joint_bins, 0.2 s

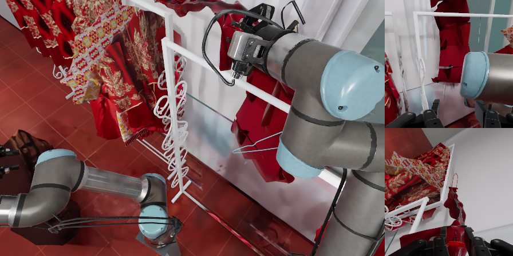R joints 110 -93 35 -98 -62 101, 330 142 2025, 60 71 -36, 51 0 86, 29. L joints 36 -133 -15 -189 77 -5, -91 705 1598, 70 -60 -38, -65 -76 0, 54. Camera -127 -2 2360, 48 26 -83, 48 -88 0

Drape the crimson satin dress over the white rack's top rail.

134 126 130 125 123 130 1 128 128 128 128 128 128 158
